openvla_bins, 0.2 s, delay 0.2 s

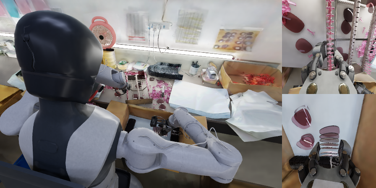R 140 268 932, -40 56 73, 25 -69 67, 62. L -111 -40 1061, 17 22 96, 96 -25 -12, 16. Camera 935, 0 -70 -71

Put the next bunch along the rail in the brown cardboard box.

128 132 132 128 128 128 46 128 128 128 128 128 128 0
